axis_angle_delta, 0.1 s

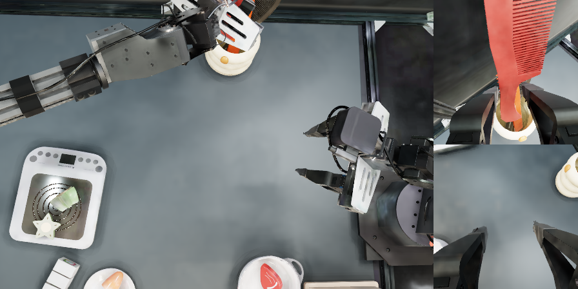R 92 -200 232, 19 64 -74, 95 -31 -3, 53. L 358 -101 203, 66 -50 -56, -57 -82 6, 28. Camera 4 -2 854, 16 -9 -98, -1 -100 9

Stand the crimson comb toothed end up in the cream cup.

right position: 0.0 0.0 0.0; rotation: 0.28 -0.95 0.11 0.1; gripper: 5.3
left position: 0.7 -1.1 1.6; rotation: -0.77 -0.63 -0.01 2.5; gripper: 0.0
